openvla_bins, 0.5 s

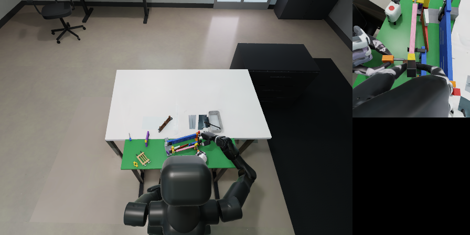R 159 178 1245, -53 60 60, -35 -80 49, 13, tips 3 95 165, 2 130 184, -10 96 122, -27 101 119, -48 106 117. L 159 242 1252, -17 -61 77, 90 -42 -13, 13, tips -4 107 162, -3 142 170, 7 110 114, 24 113 115, 42 111 114. Camera 1249, 1 -56 -83

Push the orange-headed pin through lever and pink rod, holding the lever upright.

128 128 128 128 128 128 0 128 128 128 128 128 128 128 128 128 128 128 128 128 128 128 128 128 128 131 130 129 0 128 128 128 128 128 128 128 128 128 128 128 128 128 128 128
